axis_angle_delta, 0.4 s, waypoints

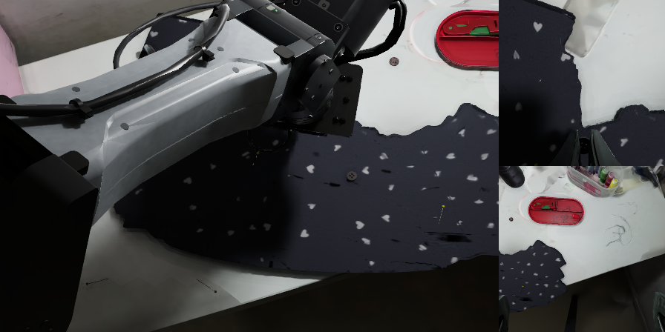R 279 -271 312, 47 1 -88, 3 -100 0, 98. L 330 16 62, 35 -3 -94, -18 -98 -3, 9. Camera -1 3 708, 38 10 -92, 3 -100 -9

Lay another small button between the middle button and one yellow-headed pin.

right position: 0.0 0.0 0.0; gripper: 9.8
left position: -4.0 0.2 -0.1; rotation: -0.23 -0.31 -0.92 7.3; gripper: 0.5
